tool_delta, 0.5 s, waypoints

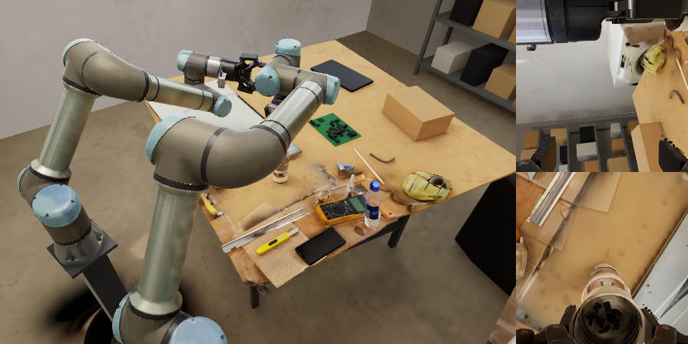R 87 764 988, 0 100 1, -90 -1 43, 58. L 33 638 1144, 98 13 -18, -11 99 9, 87. Camera 993, 0 69 72, 100 0 0

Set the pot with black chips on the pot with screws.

R500501528500501500466 L500500500
